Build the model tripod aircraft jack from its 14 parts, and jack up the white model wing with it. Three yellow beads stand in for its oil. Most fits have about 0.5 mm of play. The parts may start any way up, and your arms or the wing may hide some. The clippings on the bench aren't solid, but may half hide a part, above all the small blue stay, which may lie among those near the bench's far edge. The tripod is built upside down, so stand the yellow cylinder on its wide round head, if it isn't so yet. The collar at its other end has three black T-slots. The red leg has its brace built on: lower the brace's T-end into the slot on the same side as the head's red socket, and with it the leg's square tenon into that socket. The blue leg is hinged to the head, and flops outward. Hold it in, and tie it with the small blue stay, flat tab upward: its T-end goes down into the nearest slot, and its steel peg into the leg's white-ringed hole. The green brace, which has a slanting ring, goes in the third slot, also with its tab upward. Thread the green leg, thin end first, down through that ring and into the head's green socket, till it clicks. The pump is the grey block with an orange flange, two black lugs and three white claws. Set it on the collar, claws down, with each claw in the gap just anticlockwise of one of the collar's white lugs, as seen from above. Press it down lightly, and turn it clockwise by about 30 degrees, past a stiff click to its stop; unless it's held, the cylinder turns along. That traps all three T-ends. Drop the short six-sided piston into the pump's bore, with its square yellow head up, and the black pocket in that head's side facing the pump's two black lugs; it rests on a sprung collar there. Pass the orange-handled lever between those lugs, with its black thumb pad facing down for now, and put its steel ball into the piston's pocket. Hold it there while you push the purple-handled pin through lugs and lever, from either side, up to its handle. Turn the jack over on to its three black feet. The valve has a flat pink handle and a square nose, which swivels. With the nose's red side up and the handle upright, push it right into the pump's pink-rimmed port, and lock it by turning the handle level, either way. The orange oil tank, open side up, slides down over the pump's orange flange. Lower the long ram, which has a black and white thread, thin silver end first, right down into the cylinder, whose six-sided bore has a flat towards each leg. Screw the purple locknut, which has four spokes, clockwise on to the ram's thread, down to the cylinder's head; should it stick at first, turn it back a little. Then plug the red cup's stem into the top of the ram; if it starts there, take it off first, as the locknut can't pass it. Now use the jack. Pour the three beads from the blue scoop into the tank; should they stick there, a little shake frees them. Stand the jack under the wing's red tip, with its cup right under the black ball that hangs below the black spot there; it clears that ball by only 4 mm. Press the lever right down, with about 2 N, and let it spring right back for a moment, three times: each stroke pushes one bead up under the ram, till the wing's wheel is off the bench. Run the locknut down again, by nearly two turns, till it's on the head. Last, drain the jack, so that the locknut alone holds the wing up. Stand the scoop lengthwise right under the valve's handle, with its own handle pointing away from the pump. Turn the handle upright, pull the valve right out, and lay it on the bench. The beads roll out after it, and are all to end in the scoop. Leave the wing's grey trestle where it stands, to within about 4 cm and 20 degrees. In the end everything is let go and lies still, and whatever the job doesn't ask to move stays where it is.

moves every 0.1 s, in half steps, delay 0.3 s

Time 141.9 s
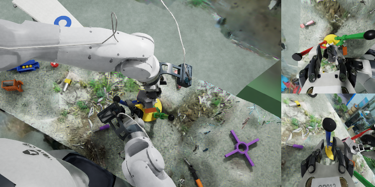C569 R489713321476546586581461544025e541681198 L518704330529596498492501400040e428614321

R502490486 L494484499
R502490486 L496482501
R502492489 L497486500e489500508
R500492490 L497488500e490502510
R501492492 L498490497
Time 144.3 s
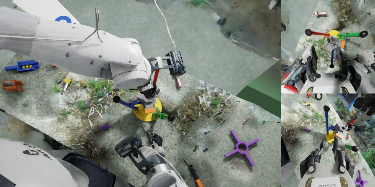C569 R501702296467546583581469550032e551638179 L510691331527594520530512405075e421602323

R537504483458518535500 L494494495488450494500
R532504487458518535500 L498496497487450495500
R532504490458518535500e506512508 L500498500488448496500
R528502495458518535500e508530511 L503504500489448498500
R528506495455518534500 L499502513494448502500
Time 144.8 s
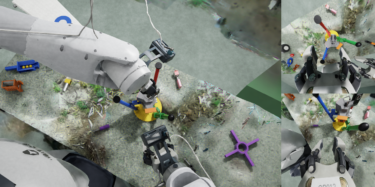C569 R508704288458563565590519540032e550630178 L506688331522594525570503429075e419604325

R525504497457520536500 L497524510500452503500e548460436
R526502499458522535500 L496546498503462505500e550484442
R526502501458520535500 L491558484509490506500
R523500505459520536500 L489556481514512502500
R521498509459522536500 L490538483507512500500
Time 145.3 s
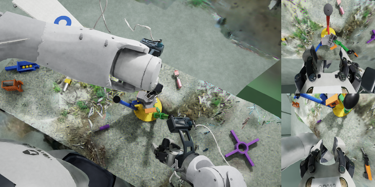C569 R514706284445571545581558509032e552642181 L506692327512597521594496467075e426598316

R522500507457524536500 L492518489e511486477
R520500508457524536500 Le512480472
R520502508457522536500 L499498508
R518500512457522536500 L499502506
R519500513457524536500
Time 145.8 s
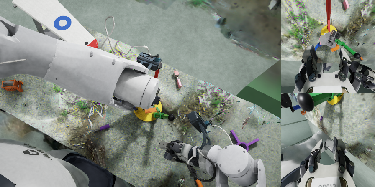C569 R519706284430565529557576467032e551661189 L505700323512596526593498465075e431598311

R518500514457524536500e521474539 Le507492483
R521504512455522534500 Le508490480
R524506513453522531500 L499498506
R520504515454524532500
R519504521454524532500
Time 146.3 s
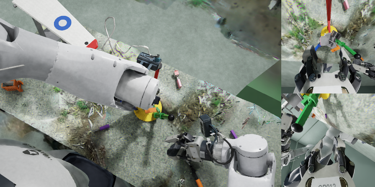C569 R522706286415548522521568430032e552664199 L505700324512596527593499464075e432596308

R519504523454524532500
R526502543462526527500
R530500562469528522500
R523504570479526512500 Le506496488
R517510566485522506500 Le506494488
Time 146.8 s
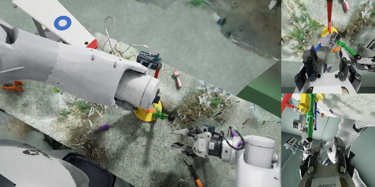C569 R526705292408529526486536408032e556657209 L505700324511596527593499464075e433595307

R509506537492512503500e499496523
R504504512e503490510
R503506498
R502502499
hold
